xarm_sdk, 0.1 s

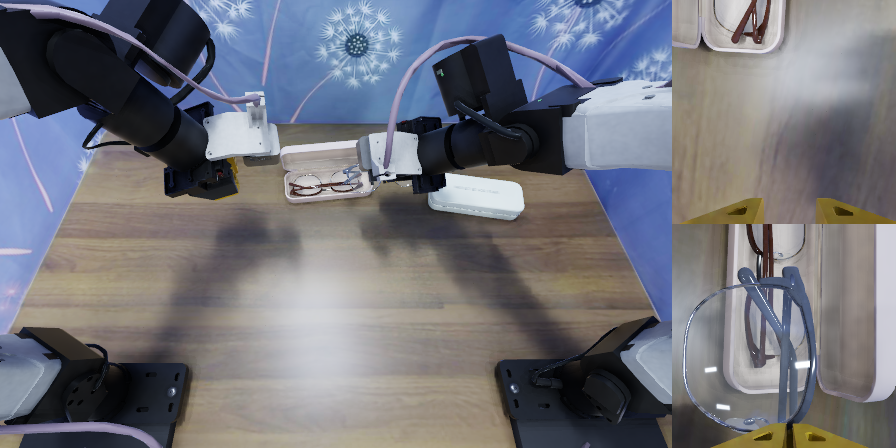R 311 -71 99, 38 54 -75, 84 13 53, 1. L 259 153 142, 24 -25 -94, -96 -18 -20, 17. Camera -14 12 498, 48 -1 -87, -1 -100 0
right.set_servo_cartesian([311.3, -71.4, 98.5, 144.7, -23.8, 115.0])
right.set_gripper_position(10)
left.set_servo_cartesian([258.5, 153.5, 142.4, -167.9, -16.6, -82.9])
left.set_gripper_position(155)

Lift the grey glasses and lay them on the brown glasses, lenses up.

right.set_servo_cartesian([315.9, -34.8, 85.0, 146.0, -23.7, 112.9])
right.set_gripper_position(0)
left.set_servo_cartesian([246.1, 173.1, 149.8, -168.4, -17.6, -85.2])
left.set_gripper_position(154)
